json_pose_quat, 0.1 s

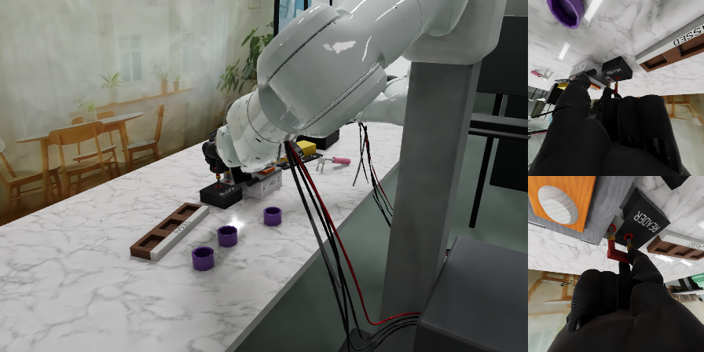R 499 108 90, 3 58 -81, -100 5 0, 10, tips 10 -126 195, 6 -149 193, -9 -122 125, 3 -126 100, 12 -121 79. L 379 175 127, -3 -64 -76, 100 -5 0, 35, tips -25 117 220, -20 160 201, -22 125 120, -8 126 111, 4 126 102. Camera -162 904 496, 50 -77 -39, -84 -54 -1
{"right": {"position": [0.499, 0.108, 0.090], "rotation": [0.221, -0.657, 0.689, 0.211], "gripper": 0.010, "thumb": [0.010, -0.126, 0.195], "index": [0.006, -0.149, 0.193], "middle": [-0.009, -0.122, 0.125], "ring": [0.003, -0.126, 0.100], "little": [0.012, -0.121, 0.079]}, "left": {"position": [0.379, 0.175, 0.127], "rotation": [0.237, 0.679, 0.649, -0.249], "gripper": 0.035, "thumb": [-0.025, 0.117, 0.220], "index": [-0.020, 0.160, 0.201], "middle": [-0.022, 0.125, 0.120], "ring": [-0.008, 0.126, 0.111], "little": [0.004, 0.126, 0.102]}}

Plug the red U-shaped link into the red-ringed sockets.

{"right": {"position": [0.499, 0.109, 0.089], "rotation": [0.227, -0.657, 0.687, 0.213], "gripper": 0.000, "thumb": [0.009, -0.126, 0.195], "index": [0.006, -0.149, 0.194]}, "left": {"rotation": [0.237, 0.679, 0.648, -0.249]}}
